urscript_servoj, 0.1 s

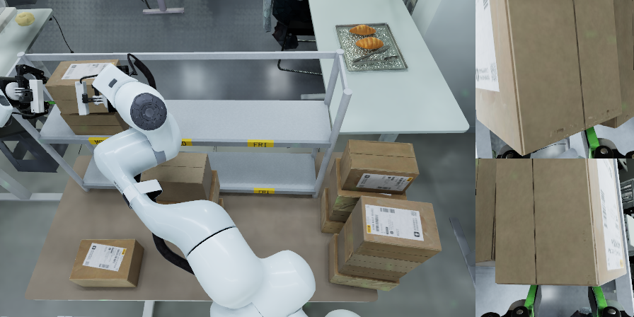R joints -103 -33 126 -61 31 144 -74, 640 165 527, 71 53 -47, 57 -3 82, 45. L joints -37 -16 33 -99 -9 130 101, 638 359 523, 67 -31 -68, -71 2 -70, 46. Camera -7 -210 1118, 56 6 -82, 2 -100 -6
servoj([-1.7975, -0.5777, 2.2072, -1.0564, 0.5446, 2.5173, -1.2968]) # right
rq_move(116) # right
servoj([-0.6455, -0.2857, 0.5679, -1.7275, -0.1630, 2.2748, 1.7585]) # left
rq_move(114) # left

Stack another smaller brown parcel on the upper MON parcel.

servoj([-1.8894, -0.6565, 2.2701, -0.9282, 0.6051, 2.4937, -1.3090]) # right
rq_move(115) # right
servoj([-0.6499, -0.2666, 0.5970, -1.7195, -0.1872, 2.2770, 1.7985]) # left
